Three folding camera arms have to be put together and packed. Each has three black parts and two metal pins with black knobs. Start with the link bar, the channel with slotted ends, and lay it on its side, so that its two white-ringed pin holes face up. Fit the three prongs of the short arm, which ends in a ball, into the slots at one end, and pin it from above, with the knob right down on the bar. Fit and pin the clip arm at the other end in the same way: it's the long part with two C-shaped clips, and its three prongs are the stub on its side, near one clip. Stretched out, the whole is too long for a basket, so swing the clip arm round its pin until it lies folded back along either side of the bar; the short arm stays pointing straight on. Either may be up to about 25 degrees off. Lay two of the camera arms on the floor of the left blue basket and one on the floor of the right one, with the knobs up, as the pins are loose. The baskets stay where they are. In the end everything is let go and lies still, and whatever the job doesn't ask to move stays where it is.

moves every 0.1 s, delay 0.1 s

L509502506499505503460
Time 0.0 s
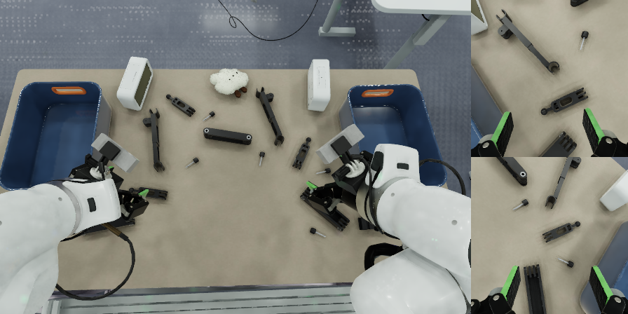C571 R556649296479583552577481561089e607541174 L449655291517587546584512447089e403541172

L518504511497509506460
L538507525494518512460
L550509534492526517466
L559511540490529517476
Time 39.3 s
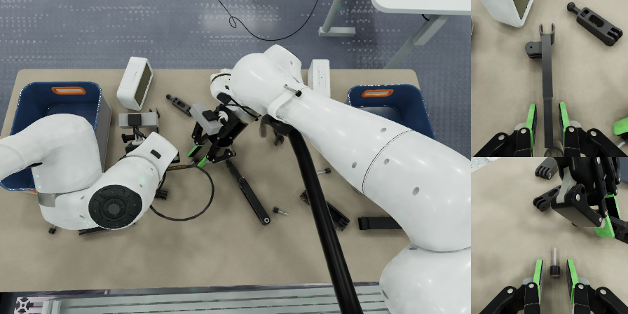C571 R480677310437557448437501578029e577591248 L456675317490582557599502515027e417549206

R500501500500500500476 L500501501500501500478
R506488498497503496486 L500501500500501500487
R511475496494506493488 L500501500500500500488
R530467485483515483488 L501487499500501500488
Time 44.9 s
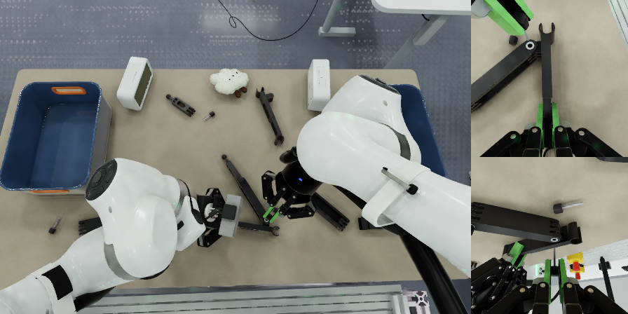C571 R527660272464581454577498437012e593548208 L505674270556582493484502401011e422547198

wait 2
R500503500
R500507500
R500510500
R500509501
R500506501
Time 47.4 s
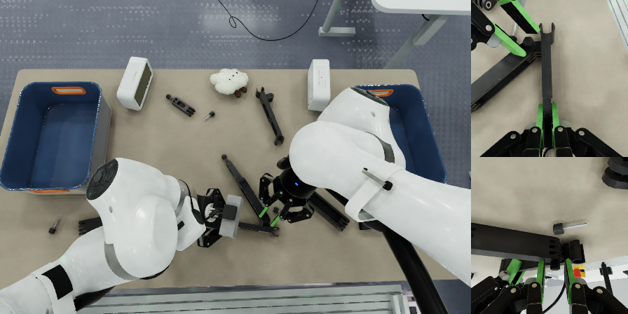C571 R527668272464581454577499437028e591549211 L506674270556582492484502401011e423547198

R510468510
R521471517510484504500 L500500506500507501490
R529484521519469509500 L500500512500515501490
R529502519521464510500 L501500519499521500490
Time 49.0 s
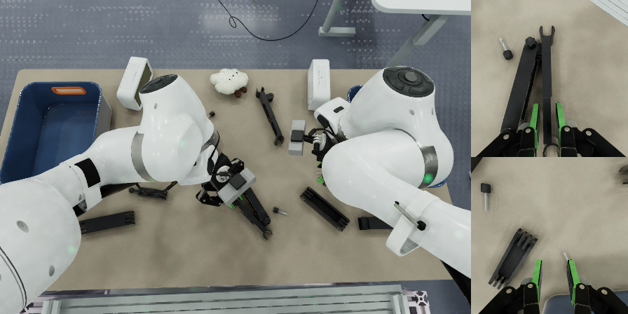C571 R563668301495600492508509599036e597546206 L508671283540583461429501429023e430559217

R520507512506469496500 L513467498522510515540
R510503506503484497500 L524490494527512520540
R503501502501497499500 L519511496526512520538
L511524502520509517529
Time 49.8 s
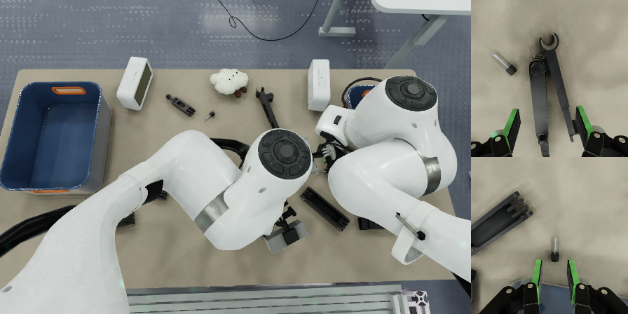C571 R569670305500600498474502597036e598546206 L517667282498600501414499449073e438556206

hold
L502499497
hold
hold
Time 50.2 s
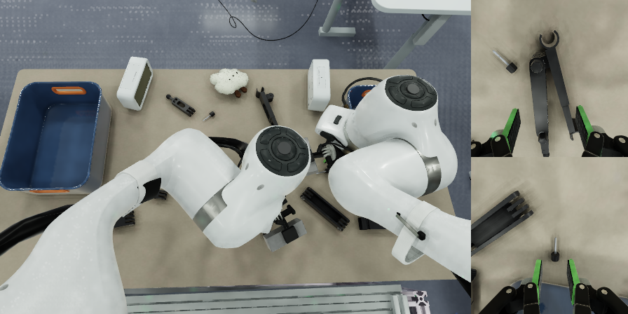C571 R569670305500600498474502597036e598546206 L517667282499600501414499449073e438556206

hold
R502510501 L500510500
R503519502501501500500 L501520500499501500500
R502521502 L502522501
R501515501 L503517502
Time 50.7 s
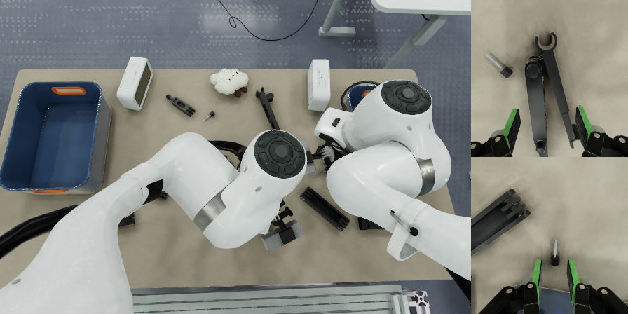C571 R570675305501600498475502597036e597547208 L517672282499600500414499450073e439557207

R500505500500500500464 L502506501501500500460
R500503500500500500464 L501503501501500500460
R500502500500500500467 L501502501501500500460
R500501501500500500477 L501501502500500500460
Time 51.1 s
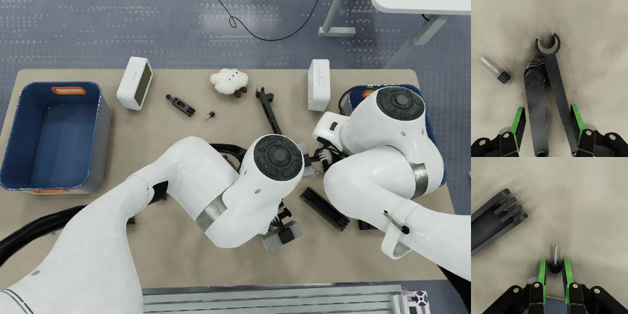C571 R570678305501600499475502597019e597548210 L517675282499600500414499450056e440559208

R500500501500500500486 L501501502500500500460
R500500500500500500488 L501501501500500500460
R497489499500506500488 L497487502500498500467
R493477499500511500488 L493473503500495500467
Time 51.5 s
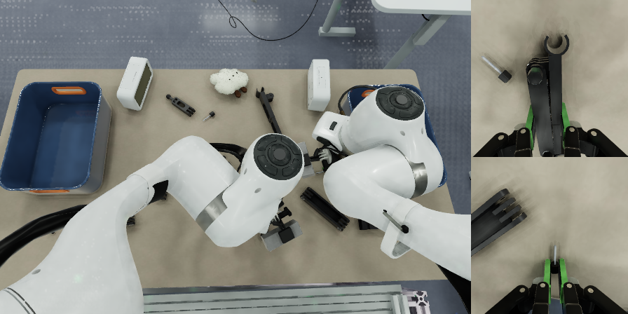C571 R570677305501600499477502597012e597548210 L517675283499600500414499449032e439558207

R482479497500527500490 L469460506500483500467
R474490495500541500490 L447460508500471500490
R470502496500544499490 L434467508500467499490
R471501498500545500490 L437469505500467499490
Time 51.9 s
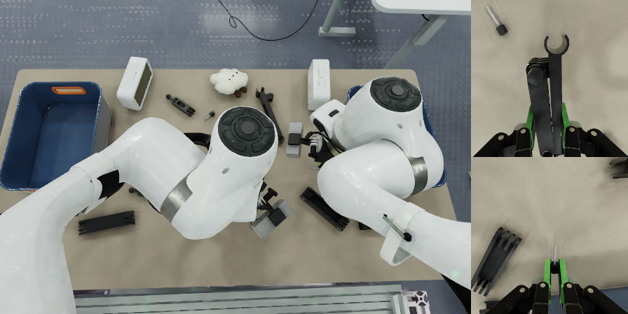C571 R562671304500600499523501597012e596547207 L502660286499600500433499425032e430551202

R473498498500545500490 L439471505500467500490
R473498496500544500490 L439471508500466500490
R471499496499544499490 L437472513500464500490
R472499496499545499490 L438471515500462500490
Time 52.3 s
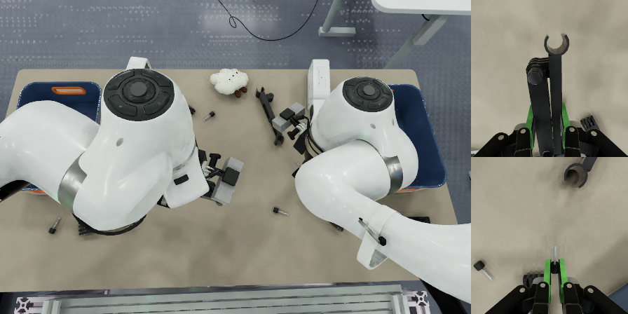C571 R551671302500600499579501561012e592548209 L476648289500600499479499402032e416545194

R473503498500545499490 L439474520500460501490
R473507497500544500490 L440478523500459501490
R483515498500525500490 L441488528500458501490
R494520501500506500490 L441495531500457501490
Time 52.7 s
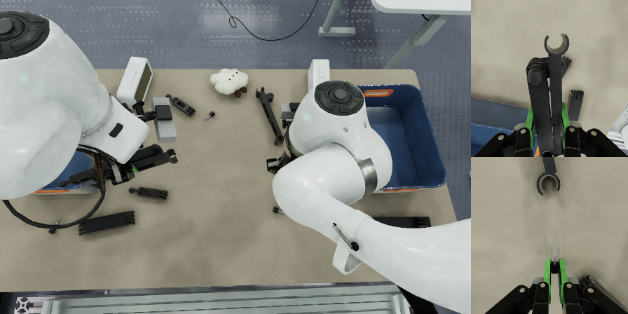C571 R540673300500600498600500504012e589550211 L450638297500600499540500408032e409543191

R501514502500501500515 L444505536500457501490
R500505501500500500515 L447511540500457500490
R499497499500500501515 L451515544501458500490
R500496499500500501507 L451515546501459500490
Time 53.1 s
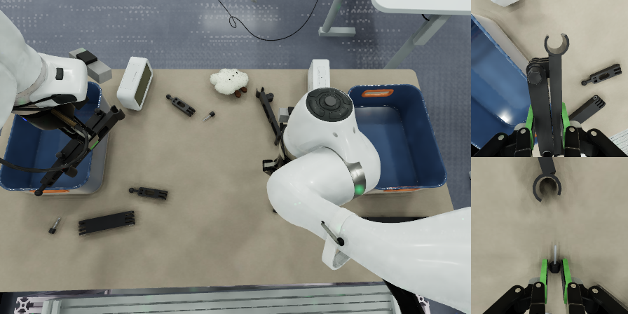C571 R540677301501600498600499501024e587551213 L425641312499600499588500452032e408545198

R504485495500495501500 L461512538501466500490
R509475492500490500500 L468509531500473500490
R522472480500475500530 L481504518500482500490
R533477471500462500530 L486502511500489500490
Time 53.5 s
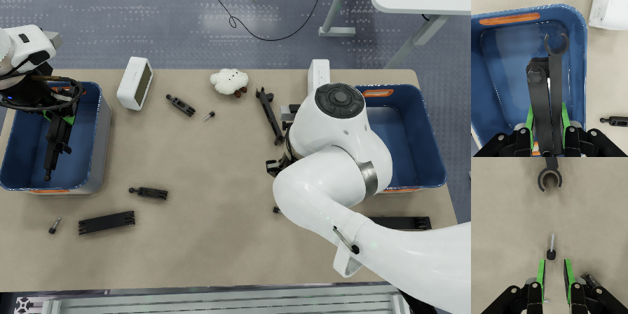C571 R542670298500600499599500514028e590548208 L408647326499600500600501497032e410549209

R538494466500459501528 L495500504500495500490
R536505469500460501518 L499499502
R524512478500471501509 L501498501
R516509486501482501500
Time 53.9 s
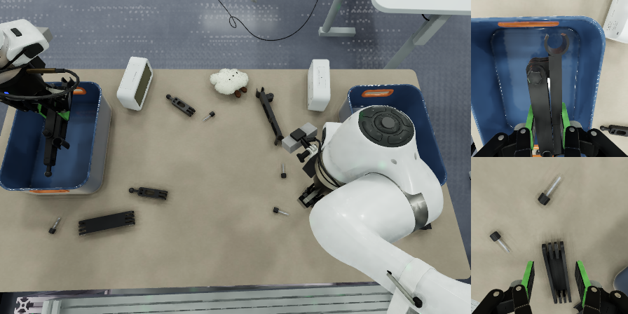C571 R557668286501600498575501566057e598543196 L405647327498600500600502504032e410551212

R506502495501491501500
R503500498
hold
hold
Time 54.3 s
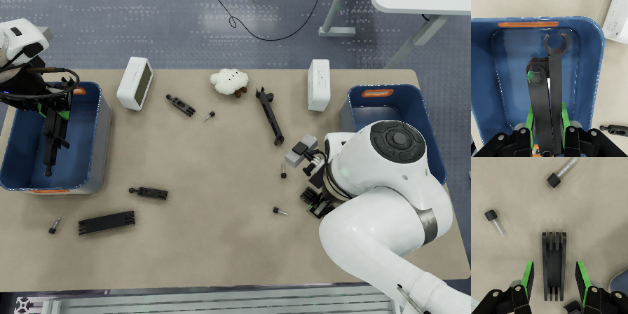C571 R560670284500600499567500574057e600543194 L406647327498600500600502504032e410551212

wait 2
R499509499 L500522499500502500490
R499518498 L500544499500503500490
R499521499 L501559501
R499515500 L501555503
R498505500500500500460 L500535502
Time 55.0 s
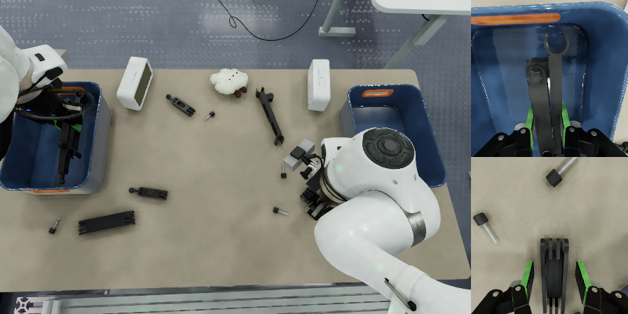C571 R560676284501600499567501574057e598543197 L406664327498600499600502502032e412553216

R499502499500500500460 L499524501
R499501499500500500460 L500510501501500499514
R499501500500501500460 L501505501501500500512
R494487501498499501465 L500500501500501500512
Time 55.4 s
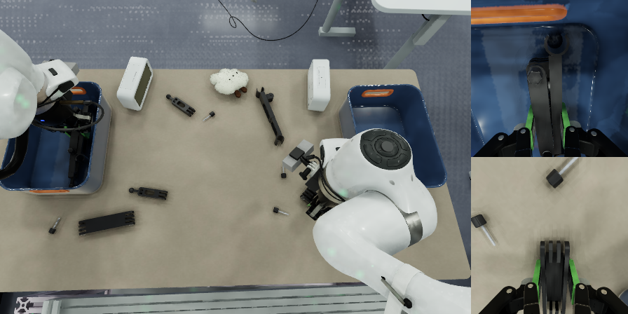C571 R560677284501600499567501574034e598544198 L406673327499600500600501502035e413556219

R489474502495497502467 L500498500500501500506
R467463508483490507467 L499484500
R450464514474484510467 L499470500
R437470522470482514490 L502448497500501500500
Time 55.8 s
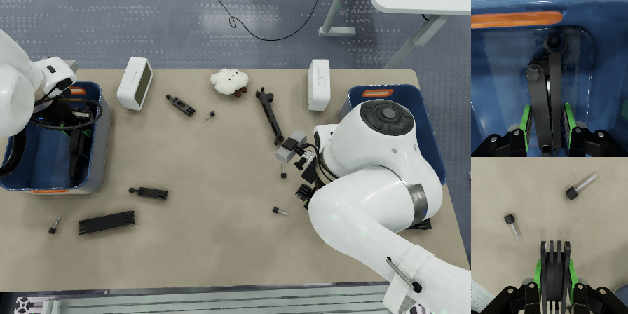C571 R551666285496599484558516580033e596545201 L406669327499600500600501501044e412555218

R444475522473484514490 L505438495501502500500
R467481511483490510490 L504462496
R469479511484491510490 L521477488503510500500
R477486504489493507490 L519497491503509501500
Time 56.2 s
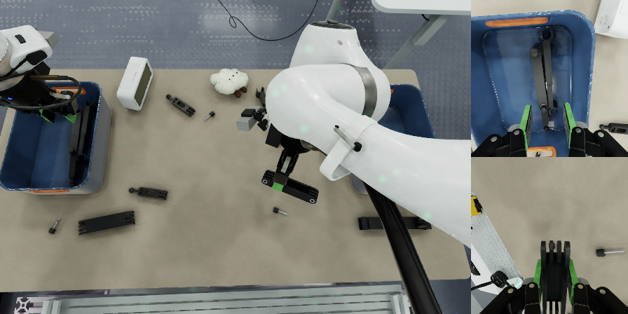C571 R532658291487586451537550578033e586559225 L409648326500600502600500496044e409549209

R469483512485493509490 L533480483506512500500
R478488509489494508490 L513486489504508500500
R480486507490495507490 L533491481506513499500
R485489506493496505490 L546498476509521501500
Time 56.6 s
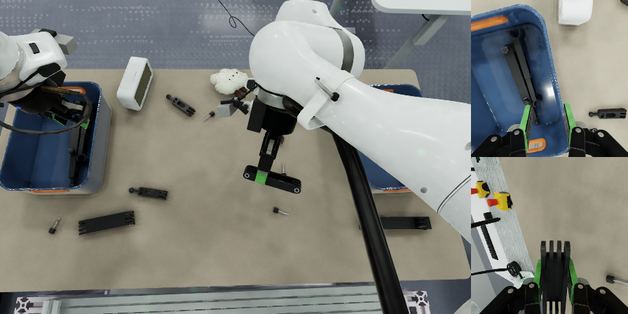C571 R521653294483574435522567570033e582571237 L420642320501600508598500481044e408545199

R489491503495498503490 L564495468512525501500
R497497503 L558492466512524501500
R501498500 L552493470512524502500
R500497499 L556493470512524503500
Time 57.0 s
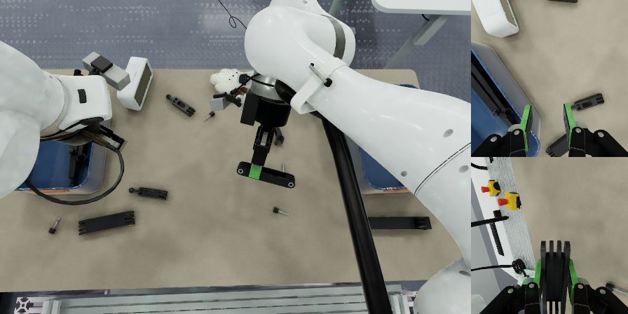C571 R518651295483570430518572567033e580578242 L444640309505597522585507448044e405542187

R499498499 L558492469513523505500
L556492471513522505500
L557493471514522506500
L557493471513522507500
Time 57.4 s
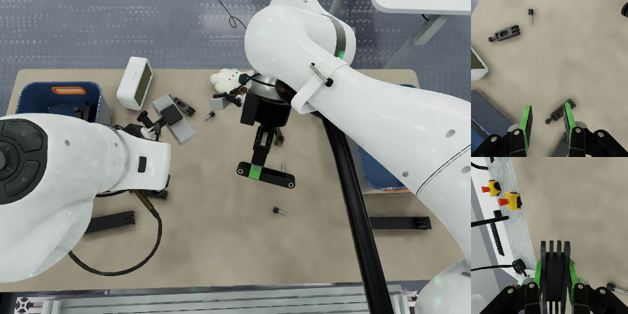C571 R518650295483570430518572567033e580578242 L470636297509592537561524425044e403541178

L557492470514521508500
L557491471514521508500
L558492472515521509500
L559494474515521510500
